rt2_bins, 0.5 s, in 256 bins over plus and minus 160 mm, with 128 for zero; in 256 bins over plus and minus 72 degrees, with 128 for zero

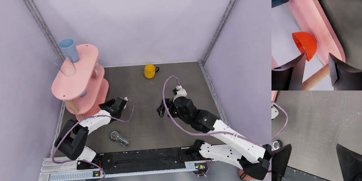R 215 -130 224, 75 33 -57, 16 -93 -34, 89. L 316 256 90, 68 40 -61, -54 -28 -79, 43. Camera -138 42 972, 55 -2 -84, -7 -100 -2

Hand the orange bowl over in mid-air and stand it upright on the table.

0 128 128 128 128 128 128 0 139 173 118 128 124 148 134
